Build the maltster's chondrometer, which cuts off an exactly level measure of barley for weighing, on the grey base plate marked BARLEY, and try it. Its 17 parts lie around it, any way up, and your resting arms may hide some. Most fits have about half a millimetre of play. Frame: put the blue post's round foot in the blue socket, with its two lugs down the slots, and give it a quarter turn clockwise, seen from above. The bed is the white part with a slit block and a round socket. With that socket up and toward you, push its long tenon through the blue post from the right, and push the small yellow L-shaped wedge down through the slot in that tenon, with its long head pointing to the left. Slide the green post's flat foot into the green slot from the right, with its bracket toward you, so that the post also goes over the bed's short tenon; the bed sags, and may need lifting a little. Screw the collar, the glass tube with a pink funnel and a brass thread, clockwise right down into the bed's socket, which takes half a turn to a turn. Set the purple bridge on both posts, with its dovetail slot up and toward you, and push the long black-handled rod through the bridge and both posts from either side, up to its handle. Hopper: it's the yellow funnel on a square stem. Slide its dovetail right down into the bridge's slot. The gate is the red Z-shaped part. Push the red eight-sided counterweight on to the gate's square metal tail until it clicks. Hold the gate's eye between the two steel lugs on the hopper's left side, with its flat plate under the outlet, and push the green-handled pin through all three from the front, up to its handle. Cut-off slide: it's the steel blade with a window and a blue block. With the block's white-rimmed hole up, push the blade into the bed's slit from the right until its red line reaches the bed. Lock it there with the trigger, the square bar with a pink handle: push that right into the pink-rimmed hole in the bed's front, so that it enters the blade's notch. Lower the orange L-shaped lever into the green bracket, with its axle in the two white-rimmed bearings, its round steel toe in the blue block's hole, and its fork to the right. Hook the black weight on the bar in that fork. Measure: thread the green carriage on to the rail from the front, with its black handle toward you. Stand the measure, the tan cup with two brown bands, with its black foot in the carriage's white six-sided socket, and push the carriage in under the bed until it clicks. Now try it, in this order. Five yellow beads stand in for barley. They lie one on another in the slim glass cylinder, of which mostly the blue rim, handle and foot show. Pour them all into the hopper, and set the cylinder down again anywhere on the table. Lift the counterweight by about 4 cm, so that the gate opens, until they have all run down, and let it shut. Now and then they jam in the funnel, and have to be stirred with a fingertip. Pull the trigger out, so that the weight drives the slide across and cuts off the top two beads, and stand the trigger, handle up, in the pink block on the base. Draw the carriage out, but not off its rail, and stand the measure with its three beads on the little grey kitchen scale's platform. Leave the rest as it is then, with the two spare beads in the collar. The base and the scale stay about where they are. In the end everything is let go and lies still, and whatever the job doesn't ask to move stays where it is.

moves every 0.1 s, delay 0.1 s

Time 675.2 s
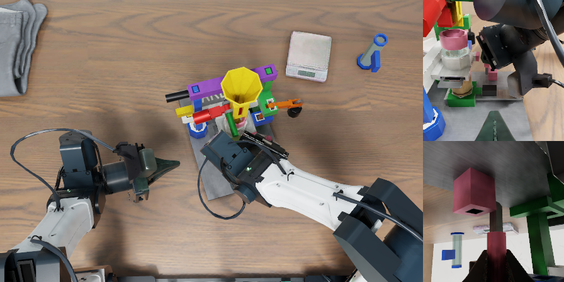C572 R534716321531569566412494548013 L486698302594520528529500404000

R508514489496500496490
R509512489496500497490
R509511489497500497490
R509511489497500497490
R509511489496500497490
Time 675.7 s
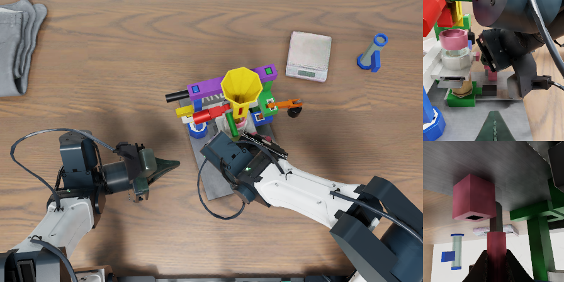C572 R534717321531568566412494548013 L486698302594520528529500404000

R509510490496500497490
R508509491497500497490
R508509491496500497490
R507508491496499497490
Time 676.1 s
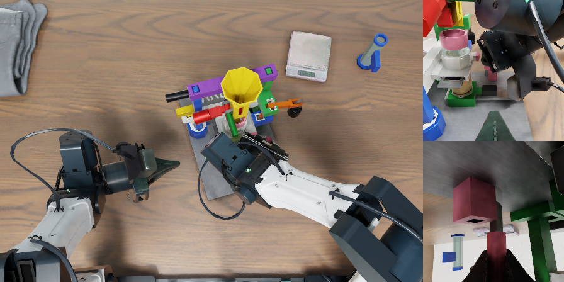C572 R534717321531568566413493548013 L486698302594520528529500404000

R507508491496499497490
R507508491496499496490
R507508491495499496490
R507507491495499497490
